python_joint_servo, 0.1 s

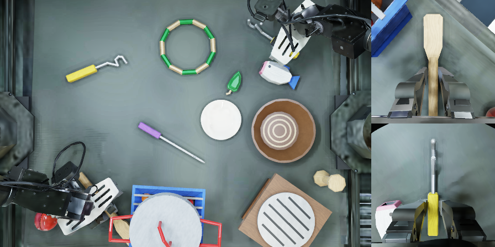R joints -48 3 42 5 35 -17, 227 -242 15, 10 15 -98, 83 -56 0, 17. L joints -29 3 46 -19 22 -143, -198 178 14, -27 -22 -94, -64 77 0, 17. Camera -2 -3 844, 3 -1 -100, 0 -100 1
right.servo_j([-0.836, 0.052, 0.729, 0.096, 0.610, -0.298])
right.gripper.move(0.017)
left.servo_j([-0.511, 0.059, 0.799, -0.332, 0.381, -2.495])
left.gripper.move(0.017)

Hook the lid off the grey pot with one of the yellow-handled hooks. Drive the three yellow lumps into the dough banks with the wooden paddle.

right.servo_j([-0.824, 0.023, 0.721, 0.086, 0.654, -0.290])
right.gripper.move(0.000)
left.servo_j([-0.498, 0.016, 0.830, -0.331, 0.396, -2.485])
left.gripper.move(0.000)
